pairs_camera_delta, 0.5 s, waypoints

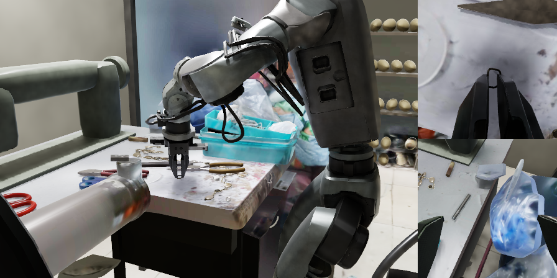R 58 -234 1145, -81 57 17, 2 -26 96, 82. L -61 72 812, -1 87 49, 100 -3 6, 7. Camera 311, 0 -96 -28

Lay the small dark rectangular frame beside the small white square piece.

R: position x=+0 y=+0 z=+0 | L: position x=-4 y=-12 z=-1 rotation rx=+1.0 ry=-0.3 rz=+0.9 grip=-7
